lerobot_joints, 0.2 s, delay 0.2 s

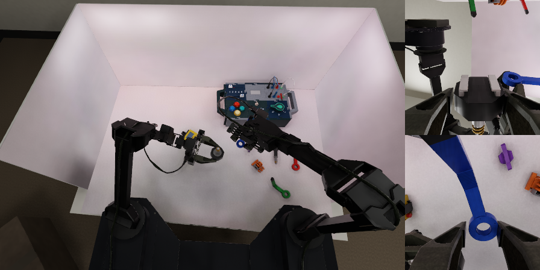R joints 31 3 29 -1 50 66, 299 -100 168, 11 8 -99, -51 -85 -13, 33. L joints -18 39 31 89 -89 160, 264 -2 141, -28 -96 -1, 96 -28 -1, 51. Camera -13 37 922, 42 2 -91, 4 -100 -1
{"right_j1.pos": 31.5, "right_j2.pos": 2.8, "right_j3.pos": 28.7, "right_j4.pos": -1.2, "right_j5.pos": 50.0, "right_j6.pos": 65.7, "right_grip.pos": 48, "left_j1.pos": -17.5, "left_j2.pos": 39.1, "left_j3.pos": 30.8, "left_j4.pos": 88.6, "left_j5.pos": -88.6, "left_j6.pos": 159.7, "left_grip.pos": 75}

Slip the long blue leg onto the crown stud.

{"right_j1.pos": 43.2, "right_j2.pos": 7.9, "right_j3.pos": 7.3, "right_j4.pos": -0.4, "right_j5.pos": 72.7, "right_j6.pos": 105.2, "right_grip.pos": 31, "left_j1.pos": -17.5, "left_j2.pos": 39.1, "left_j3.pos": 30.8, "left_j4.pos": 88.6, "left_j5.pos": -88.6, "left_j6.pos": 159.7, "left_grip.pos": 58}
